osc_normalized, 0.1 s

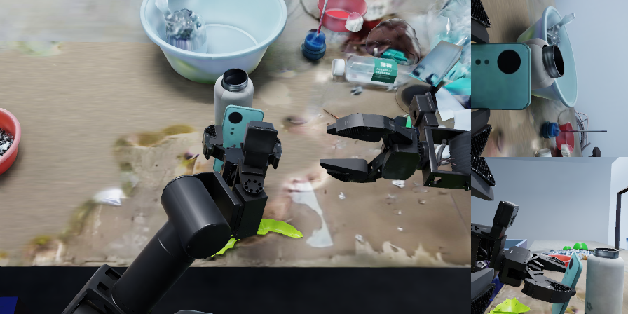R 492 -156 249, 15 99 -5, 2 -5 -100, 82. L 626 -28 139, 96 3 -27, -2 -98 -17, 78. Camera 1 7 863, 60 -3 -80, -1 -100 3

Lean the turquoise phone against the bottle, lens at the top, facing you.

[0.000, 0.000, 0.000, 0.000, 0.000, 0.000, -1.00, 0.004, 0.019, -0.039, -0.071, 0.024, 0.018, -0.55]
